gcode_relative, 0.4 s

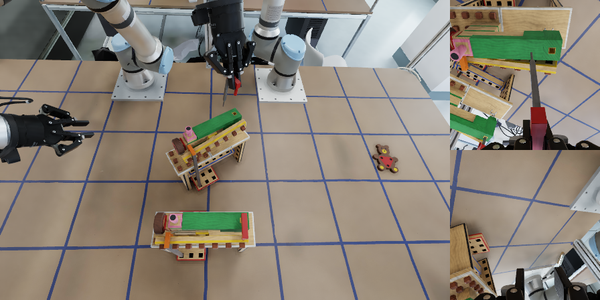R 513 -345 301, -54 47 -70, -83 -44 35, 34. L 464 71 439, 44 18 -88, -52 85 -8, 13. Camera 869 24 809, -50 5 -87, 2 100 4

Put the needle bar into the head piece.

T2 G91 G1 X-0.8 Y6.6 Z-8.2 A0.8 B-0.2 C-0.1 S0.0
